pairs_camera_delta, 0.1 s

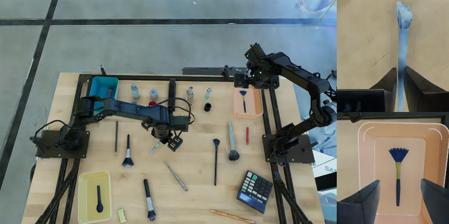R 378 -113 1072, 1 26 96, 100 4 -2, 43. L -29 120 1046, 0 42 91, 77 57 -27, 6. Camera 1046, 0 -41 -91

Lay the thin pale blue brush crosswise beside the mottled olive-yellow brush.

R: position x=+0 y=+0 z=+0 grip=+1 | L: position x=+0 y=+0 z=+0 rotation rx=-0.6 ry=-11.0 rz=-24.0 grip=-6
